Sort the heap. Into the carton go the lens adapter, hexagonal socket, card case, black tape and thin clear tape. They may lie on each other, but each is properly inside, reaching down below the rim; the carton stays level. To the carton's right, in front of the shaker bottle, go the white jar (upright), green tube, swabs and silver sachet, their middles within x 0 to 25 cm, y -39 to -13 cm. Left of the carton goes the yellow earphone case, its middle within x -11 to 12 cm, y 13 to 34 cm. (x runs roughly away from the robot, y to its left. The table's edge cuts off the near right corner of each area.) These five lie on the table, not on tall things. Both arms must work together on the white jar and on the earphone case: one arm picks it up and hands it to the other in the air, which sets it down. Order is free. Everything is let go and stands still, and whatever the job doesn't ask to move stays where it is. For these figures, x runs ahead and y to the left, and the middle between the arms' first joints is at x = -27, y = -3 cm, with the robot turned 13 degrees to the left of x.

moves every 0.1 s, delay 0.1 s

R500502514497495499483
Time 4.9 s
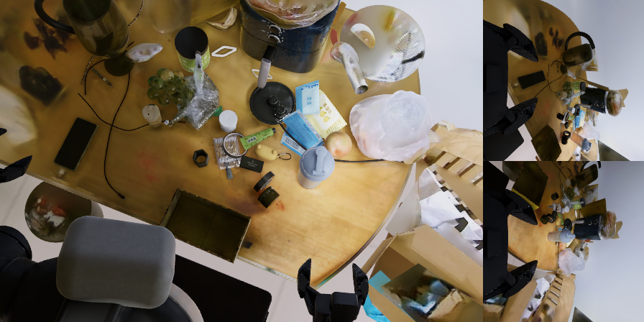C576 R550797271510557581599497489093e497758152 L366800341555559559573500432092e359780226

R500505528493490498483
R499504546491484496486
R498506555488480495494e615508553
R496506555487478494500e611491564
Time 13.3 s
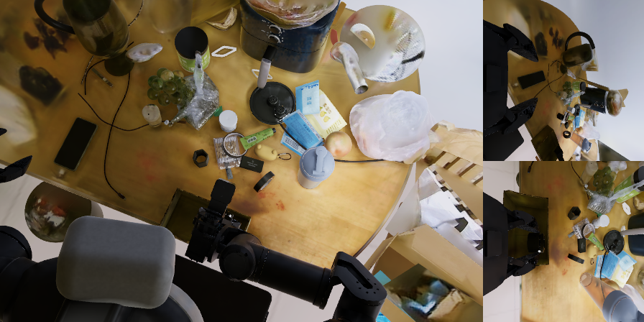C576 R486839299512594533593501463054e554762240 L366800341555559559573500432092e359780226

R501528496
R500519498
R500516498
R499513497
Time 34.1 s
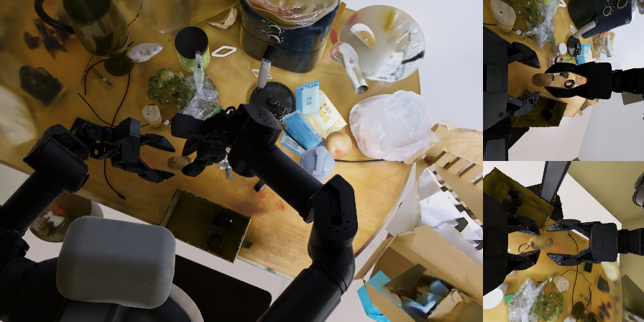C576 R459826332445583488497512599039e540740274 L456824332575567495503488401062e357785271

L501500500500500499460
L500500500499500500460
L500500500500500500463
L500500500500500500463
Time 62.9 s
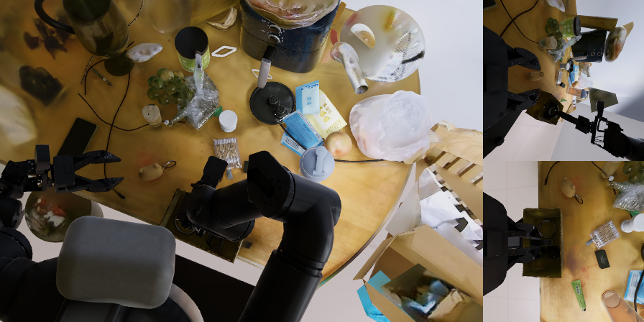C576 R474837294500600500593500463017e524701284 L421826329591537518525487404049e346776236

R500516500
R500511500
R500508501
R500505501
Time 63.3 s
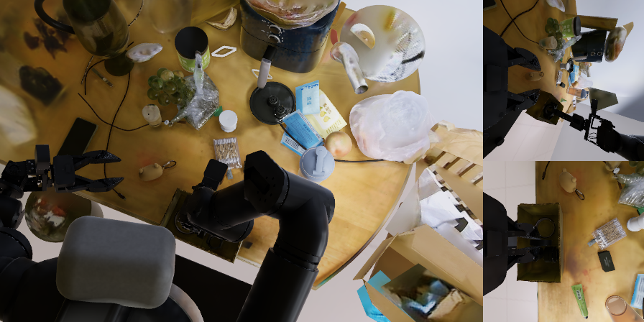C576 R473842294500600499593500463017e523706286 L421826329591537518525487404049e346776236

R500502501
hold
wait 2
R500500501501500500523
R500500501501500500523
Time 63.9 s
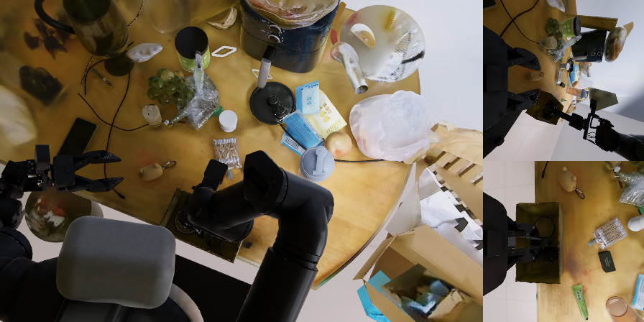C576 R474843295500600500593500463018e523707286 L421826329591537518525487404049e346776236

R500500498500499500519
R500500499500499500508
hold
hold
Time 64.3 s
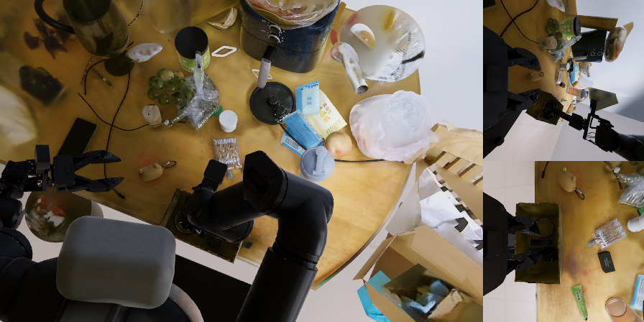C576 R473843294500600500593500463038e523706286 L421826329591537518525487404049e346776236

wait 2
R500486500
R500472500
R504468507500508500500
R508471513500515500500
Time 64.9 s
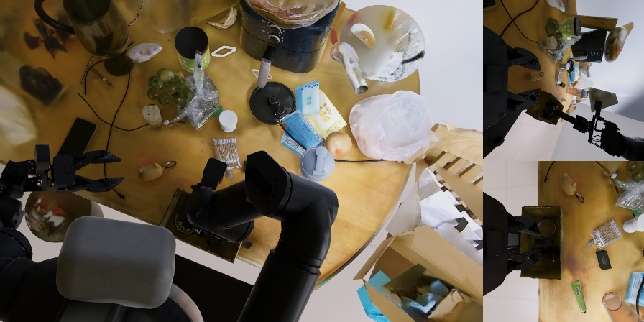C576 R474837294501600500592499462038e524702284 L421826329591537518525487404049e346776236

R515483522501521501500
R520493527501524501500
R525501531500526500500
R525504533500526500500e522521492
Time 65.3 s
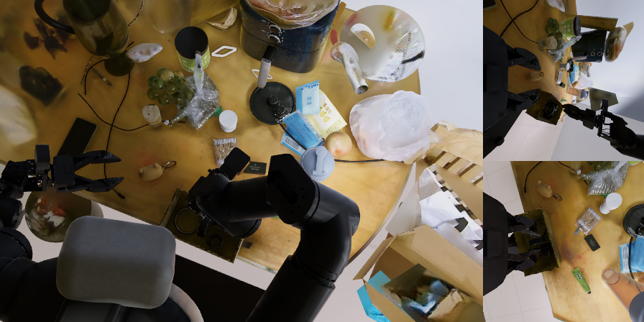C576 R481831303500600500576500435038e532700280 L421826329591537518525487404049e346776236

R526505533500526500500e522523492
R524505531499527501500
R524505533500526501500
R526505534501526501500
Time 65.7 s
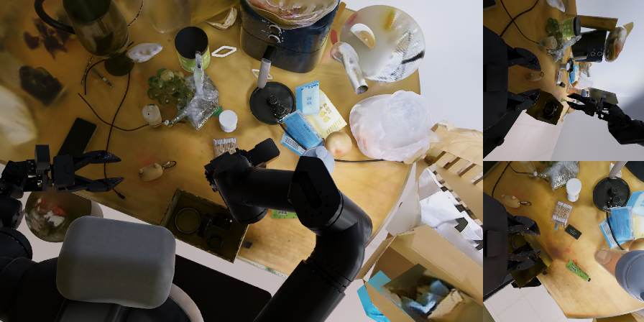C576 R492833317501600500547500412038e539708278 L421826329591537518525487404049e346776236

R526505532500527501500
R525505533500527501500
R522507530500526501500
R519509525500526500500
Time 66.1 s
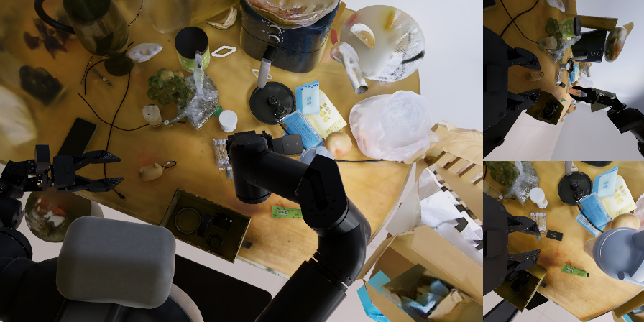C576 R503835330500600500510500400038e540714278 L421826329591537518525487404049e346776236

R511515517500516500500
R506520512500507501500e496524501
R503514504500503501500e500517499
R500505499
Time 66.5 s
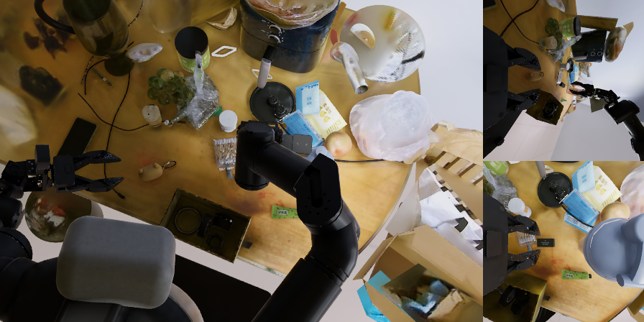C576 R508840337501600500490500400038e538722279 L421826329591537518525487404049e346776236

hold
hold
hold
R500514501500501500514
R500528500500501500514
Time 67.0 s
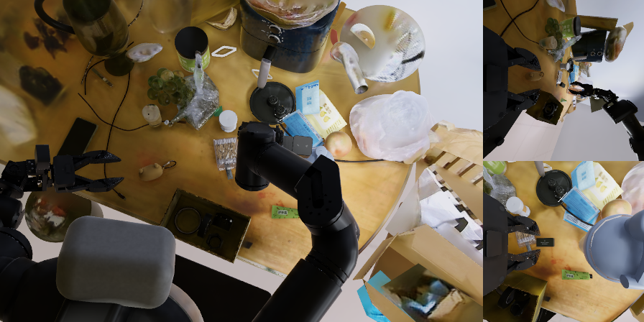C576 R508842337500600501489501401040e538724279 L421826329591537518525487404049e346776236

R500531498499500500510
R501526498
R501519499
R501516499
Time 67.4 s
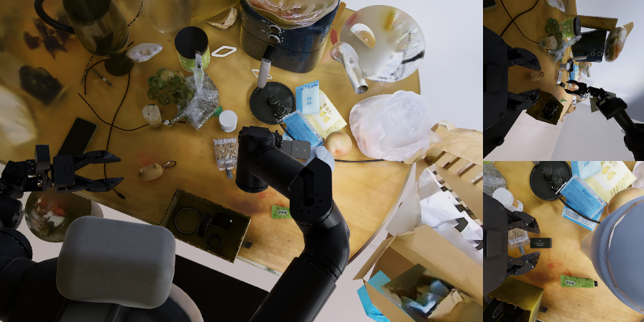C576 R508852337500600500489500401052e535731280 L421826329591537518525487404049e346776236

R501512499e499514497
R501509499e500512497
R499505498
hold
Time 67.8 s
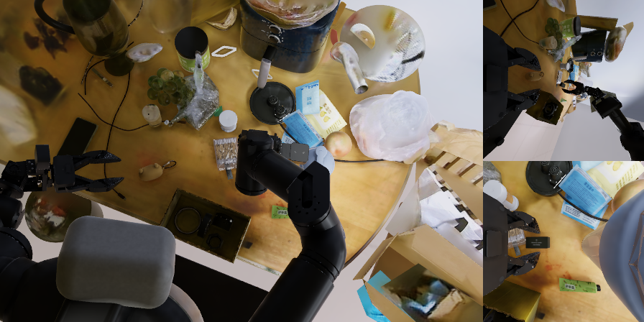C576 R508856337500600500489500401052e535735279 L421826329591537518525487404049e346776236

hold
hold
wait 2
R500500500500500500460
R500500500500500500460
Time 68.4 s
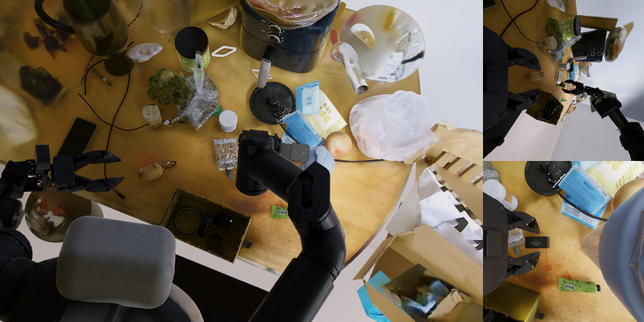C576 R508857337500600500489500401047e535736279 L421826329591537518525487404049e346776236

R500500500500500500460
R500500500500500500469
R500500500500500500469
R500500500500500500469
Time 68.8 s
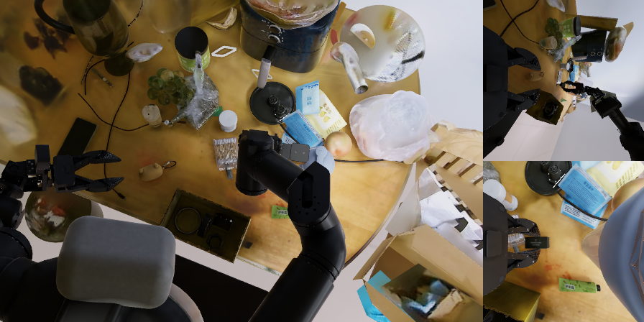C576 R508857337500600500489500401032e535735279 L421826329591537518525487404049e346776236

R500488500
R499475500
R494460497
R490451492
R488459491
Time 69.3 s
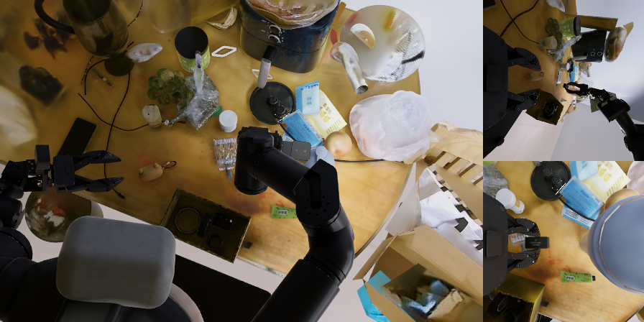C576 R507843334501600500488500401032e538728278 L421826329591537518525487404049e346776236

R489470491
R493485493
R497494499
hold
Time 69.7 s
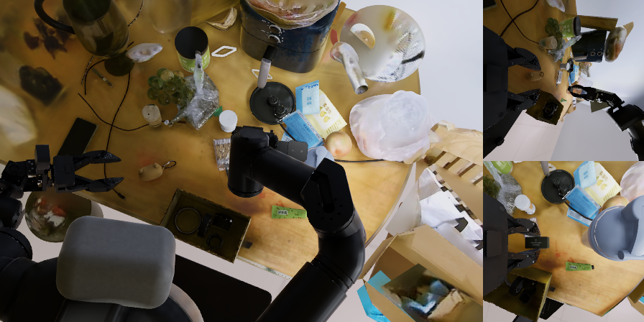C576 R504835332500600500489500401032e541721277 L421826329591537518525487404049e346776236

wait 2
R488497491500498500490
R476495483500496500490
R461491472500493501490
R452489466500492501490
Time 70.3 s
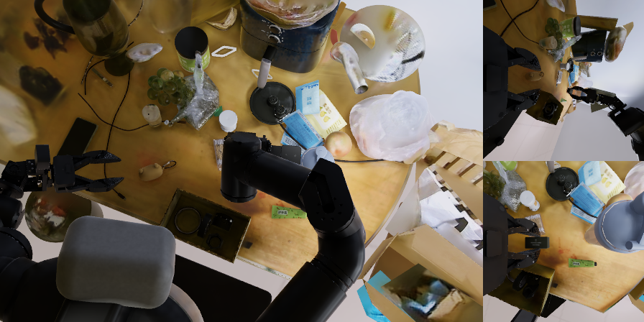C576 R499834327501600500492500400032e540721278 L421826329591537518525487404049e346776236

R447488463499491501490
R448488464500491501490
R448489463500490501490
R447489462500490501490
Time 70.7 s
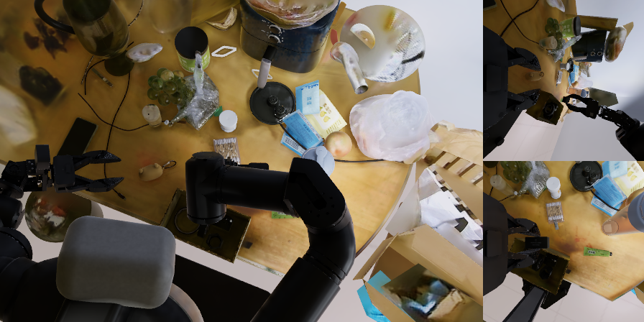C576 R480829312501600500503500400032e535721281 L421826329591537518525487404049e346776236

R454495468500492501490
R462502474499493501490
R477522484499496501490e480514507
R487539490e484518503
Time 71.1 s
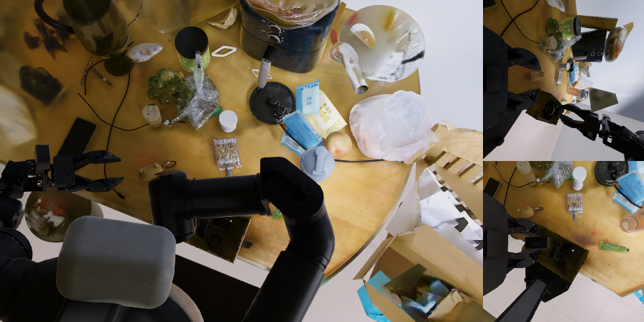C576 R463829301500600501513501401032e526727285 L421826329591537518525487404049e346776236

R501544495
R502540496
R501530498
R501523498
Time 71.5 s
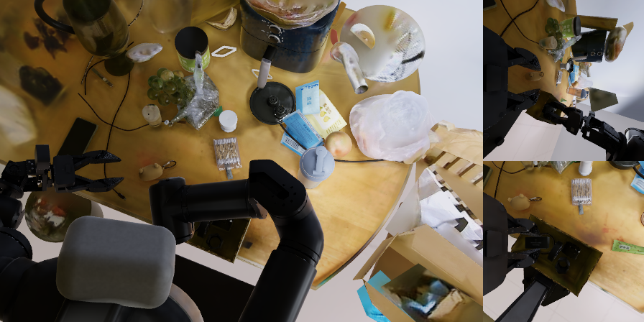C576 R462844299499600500514500401032e522734285 L421826329591537518525487404049e346776236

R500517500
R501515499
R500511499
R500508499
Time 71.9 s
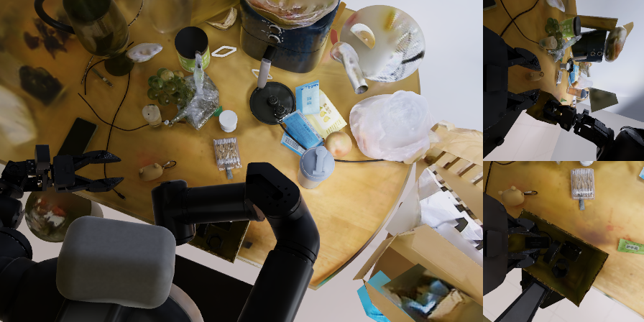C576 R462851299500600500514500401032e521738285 L421826329591537518525487404049e346776236

R500505500e500509497
R500502500e501508497
R499501498
R498500499
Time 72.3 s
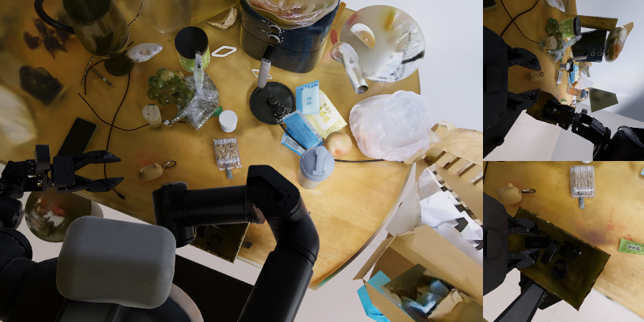C576 R462852299500600500514500401032e521740284 L421826329591537518525487404049e346776236

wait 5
R500500500500499500514
R500500500500499500509
R500500500500500499507
hold
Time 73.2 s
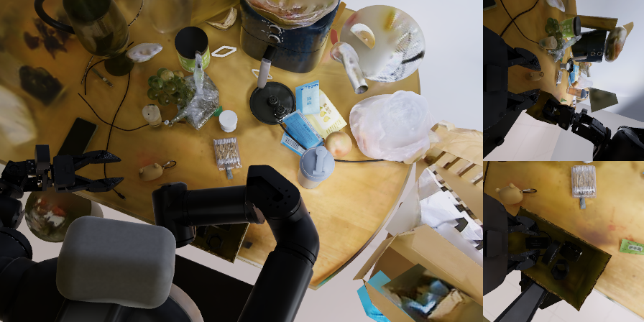C576 R462852299500600500514500401039e521740284 L421826329591537518525487404049e346776236

hold
hold
hold
R501484500
R501467500
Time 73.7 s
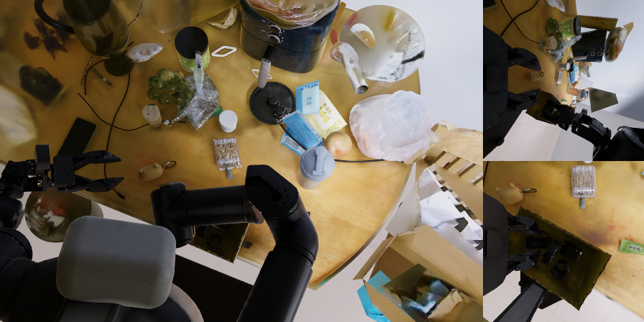C576 R462851299501600500514500401039e521739284 L421826329591537518525487404049e346776236

R499450505501504501500
R500442506501508502500
R502449515503516503500
R507459522504522504500e512498495
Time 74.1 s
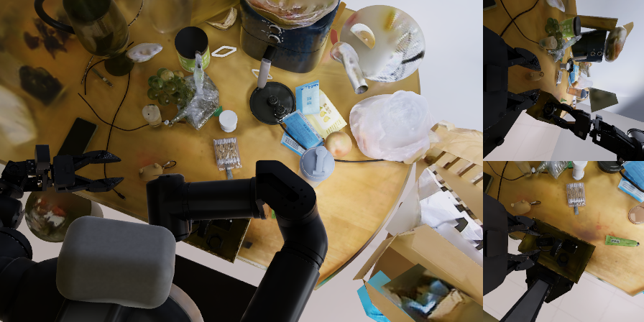C576 R463832300501600500505500400039e525733284 L421826329591537518525487404049e346776236

R510466526502526505500e512486498
R518466537503527503500
R522472541503528502500
R521479538502529503500e511479498
